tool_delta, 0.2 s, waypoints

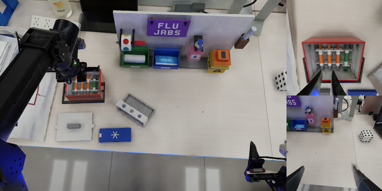R 311 550 55, -3 50 87, 100 -1 3, 83. L -206 671 279, 0 100 8, 100 0 3, 16. Camera 759, 1 95 31, 100 -1 0

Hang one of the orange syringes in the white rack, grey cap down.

R500500500500500500501 L501500504500500500499
